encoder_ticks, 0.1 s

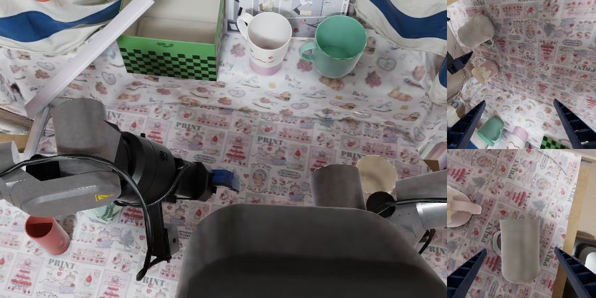R joints -84 -54 102 -122 114 -81 -99, 265 -206 107, 6 -32 -95, -97 -26 2, 100. L joints -62 68 -63 -125 -106 -51 24, 347 55 213, 18 -50 -85, 16 86 -48, 100. Camera 24 14 1040, 43 2 -90, 5 -100 0
1087,1437,3204,658,3348,1127,922,100,1340,2820,1335,621,842,1471,2319,100

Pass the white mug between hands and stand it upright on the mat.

1155,1485,3225,747,3406,1181,914,101,1340,2820,1335,621,842,1471,2319,101
